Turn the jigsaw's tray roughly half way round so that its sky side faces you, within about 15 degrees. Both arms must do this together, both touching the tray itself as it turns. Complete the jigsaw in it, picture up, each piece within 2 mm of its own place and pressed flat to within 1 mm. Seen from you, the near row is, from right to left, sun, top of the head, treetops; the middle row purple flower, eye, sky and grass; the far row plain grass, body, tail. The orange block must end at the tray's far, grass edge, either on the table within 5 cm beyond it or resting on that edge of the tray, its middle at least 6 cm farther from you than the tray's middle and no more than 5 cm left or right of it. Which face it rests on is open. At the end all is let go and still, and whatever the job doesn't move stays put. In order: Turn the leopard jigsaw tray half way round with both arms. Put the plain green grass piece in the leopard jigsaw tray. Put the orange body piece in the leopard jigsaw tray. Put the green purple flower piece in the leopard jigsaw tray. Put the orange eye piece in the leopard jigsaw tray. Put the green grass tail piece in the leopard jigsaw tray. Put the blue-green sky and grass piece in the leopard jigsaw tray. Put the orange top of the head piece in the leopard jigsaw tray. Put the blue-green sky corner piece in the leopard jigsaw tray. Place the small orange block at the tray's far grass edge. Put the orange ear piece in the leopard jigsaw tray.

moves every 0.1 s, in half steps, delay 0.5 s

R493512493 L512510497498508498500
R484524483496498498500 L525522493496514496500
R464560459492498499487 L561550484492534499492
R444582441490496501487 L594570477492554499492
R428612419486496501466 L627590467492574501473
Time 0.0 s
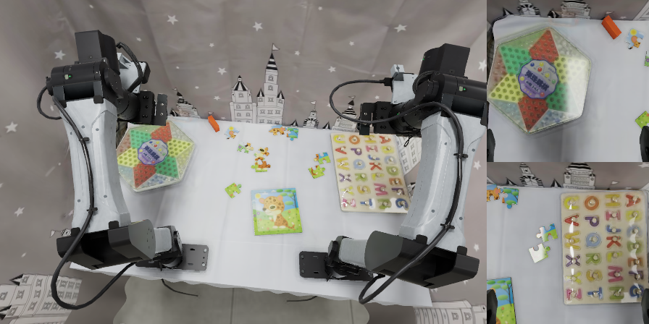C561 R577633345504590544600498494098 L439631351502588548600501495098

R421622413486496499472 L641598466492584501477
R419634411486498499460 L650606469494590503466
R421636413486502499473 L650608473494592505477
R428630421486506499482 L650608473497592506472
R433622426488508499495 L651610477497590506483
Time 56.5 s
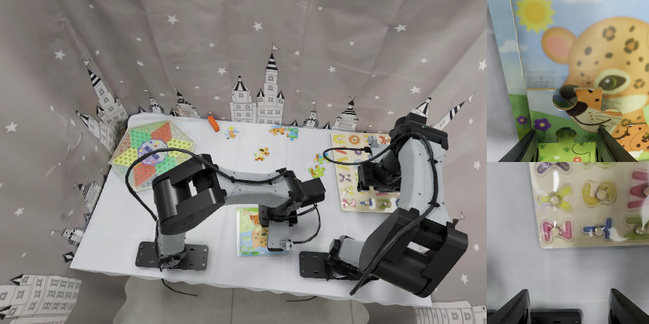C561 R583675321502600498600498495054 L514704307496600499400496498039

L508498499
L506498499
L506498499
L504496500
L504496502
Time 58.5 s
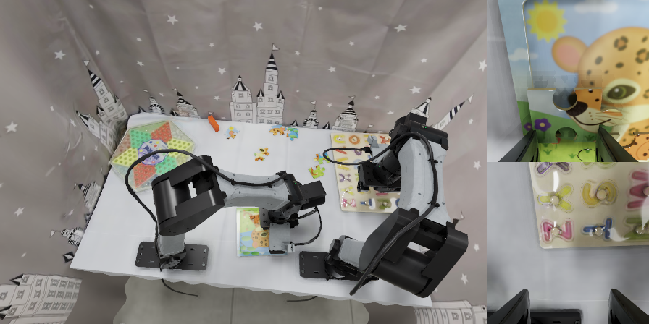C561 R583675321502600498600498495054 L516704306499600500400499496039

L494504499
L494504499
L496502498
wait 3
L498500500
hold
hold
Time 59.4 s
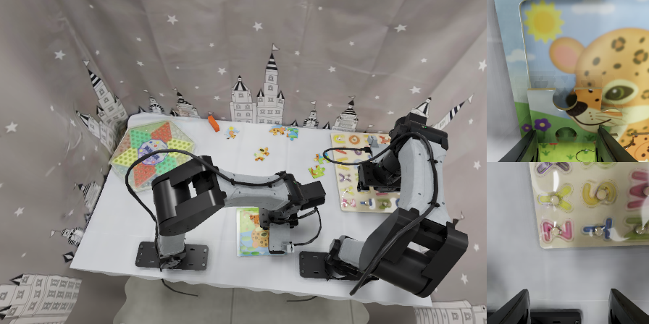C561 R583675321502600498600498495054 L515704306498600500400498496039

hold
hold
hold
L500500500500500500517
L500500500500500500517
L500500500500500500510
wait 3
L500484502500496500500
L498468504500492500500
L496446524500460500500
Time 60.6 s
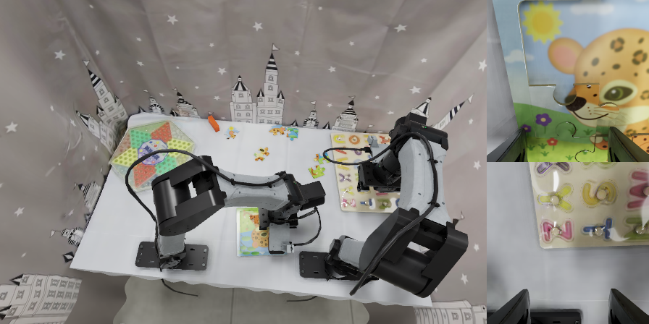C561 R583675321502600498600498495054 L515704306498600500400498496055

L499426546500426498500
L493440595502390498500
L479462633500366500500
L469486656498352502500
L470502664496348504500
L474514663494348505500
L474516663494348503500
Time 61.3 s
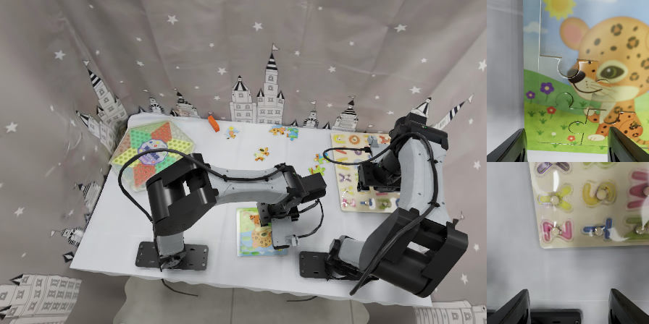C561 R583675321502600498600498495054 L515696311499600500405499470055

L477514651496352502500
L479516639496358502500
L487526590496374502500
L491536551494386503500
L495542515494404503500
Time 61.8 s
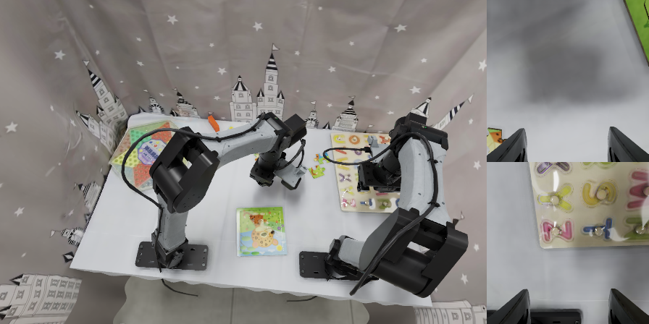C561 R583675321502600498600498495054 L510693343500600500470500405055

L503542508496416502500
L505538510498432500500
L505540510500442500500
L505540510498456500500
L507538509498468500500
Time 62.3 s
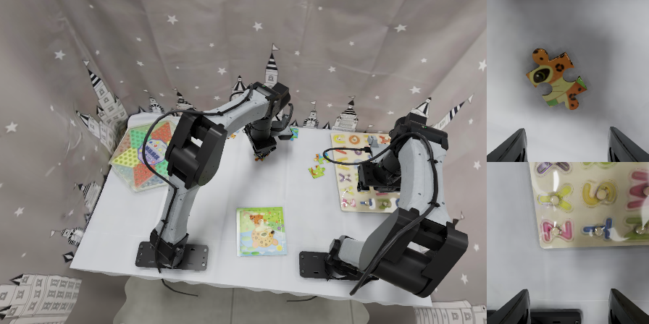C561 R583675321502600498600498495054 L508695361499600499545500411055

L507534511500478500500
L507530509500486500500
L505528510500490500500
L505528510500494500500
L505528510
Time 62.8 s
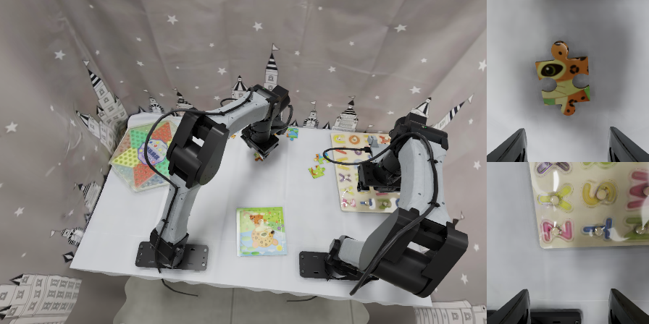C561 R583675321502600498600498495054 L509697361499600499571500430055

L503524506
L500516504
L500506502
hold
hold
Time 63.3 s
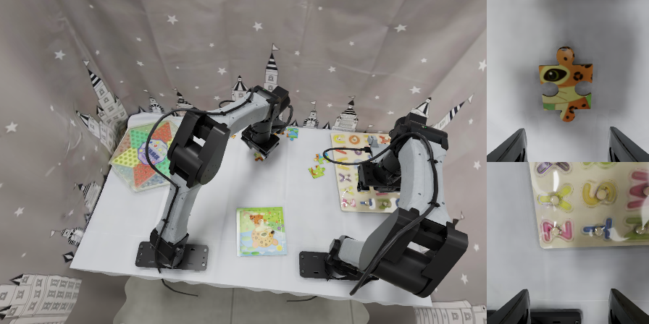C561 R583675321502600498600498495054 L510699362500600500575500434055

hold
hold
L500506500
L500514500
L500522500
